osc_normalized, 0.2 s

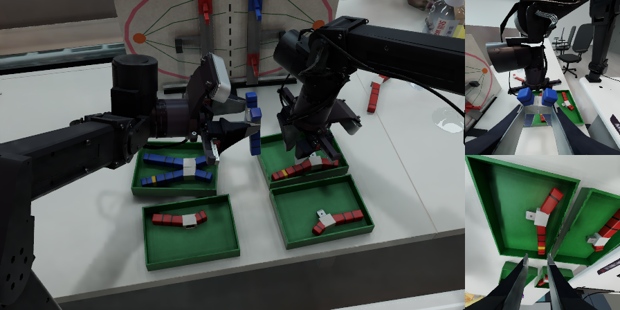R 335 -72 67, -5 18 -98, -96 -29 -1, 28. L 318 15 195, 7 -98 -19, -100 -6 -4, 41. Camera -148 109 715, 60 -8 -79, -14 -99 0

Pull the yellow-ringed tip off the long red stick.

[-0.005, -0.001, 0.001, -0.010, 0.001, -0.003, 0.33, -0.001, 0.001, -0.002, 0.000, 0.000, 0.000, 1.00]
